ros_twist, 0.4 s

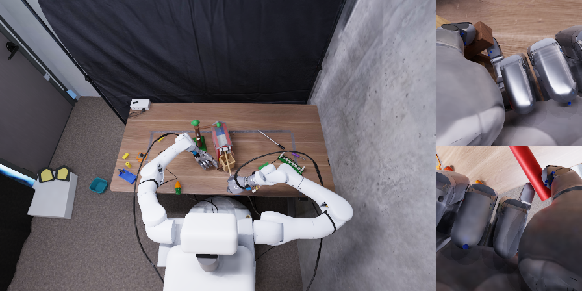R 294 -95 175, 50 15 -85, 16 -98 -8, 13, tips -52 -151 231, -51 -173 232, -28 -145 135, -6 -146 132, 13 -153 122. L 440 -2 86, -76 -65 -7, -1 12 -99, 14, tips -65 156 214, -67 179 216, -37 152 123, -16 154 122, 3 162 113. Camera -103 -32 1455, 46 2 -89, 1 -100 -2

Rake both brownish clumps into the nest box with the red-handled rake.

right_twist: {linear: {x: -0.028, y: 0.000, z: 0.000}, angular: {x: 0.01, y: 0.01, z: -0.03}}
right_gripper: {position: 0.006}
right_thumb: {thumb_x: 0.000, thumb_y: 0.000, thumb_z: 0.000}
right_index: {index_x: 0.000, index_y: 0.000, index_z: 0.000}
right_middle: {middle_x: 0.000, middle_y: 0.000, middle_z: 0.000}
right_ring: {ring_x: 0.000, ring_y: 0.000, ring_z: 0.000}
right_little: {little_x: 0.000, little_y: 0.000, little_z: 0.000}
left_twist: {linear: {x: 0.000, y: 0.000, z: 0.000}, angular: {x: 0.00, y: 0.00, z: 0.00}}
left_gripper: {position: 0.000}
left_thumb: {thumb_x: 0.000, thumb_y: 0.000, thumb_z: 0.000}
left_index: {index_x: 0.000, index_y: 0.000, index_z: 0.000}
left_middle: {middle_x: 0.000, middle_y: 0.000, middle_z: 0.000}
left_ring: {ring_x: 0.000, ring_y: 0.000, ring_z: 0.000}
left_little: {little_x: 0.000, little_y: 0.000, little_z: 0.000}
